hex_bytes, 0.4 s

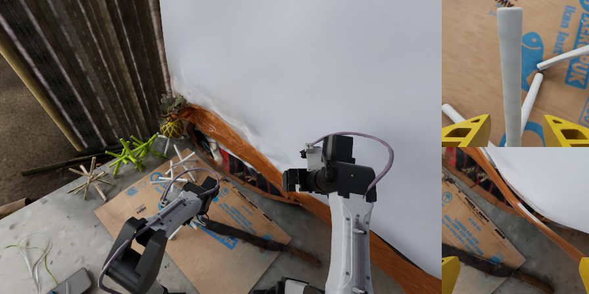R 272 568 344, 1 87 49, 100 -2 1, 94. L -142 794 342, -52 81 26, 30 -12 95, 40. Camera 887, 2 77 64, 100 -3 0

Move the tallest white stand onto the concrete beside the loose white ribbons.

8008008008008008000008018018257F27FC7F3A15
